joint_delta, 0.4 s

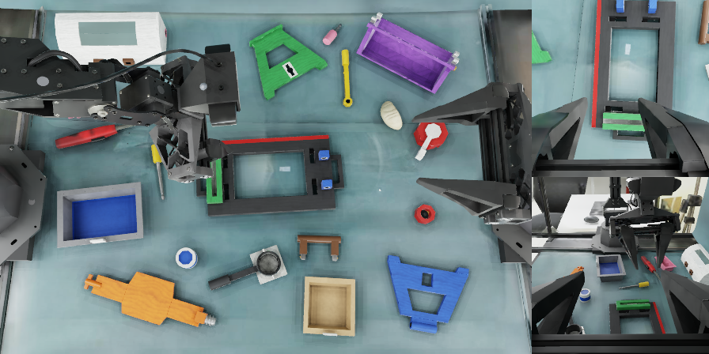R joints 0 -54 69 0 -15 -3, 7 -178 299, 2 100 0, 100 -2 2, 65. L joints 9 -7 29 -2 35 5, 72 60 176, 9 -54 -84, -99 -12 -3, 43. Camera -155 2 783, 26 0 -97, 1 -100 0

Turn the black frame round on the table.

L516663345504647520500
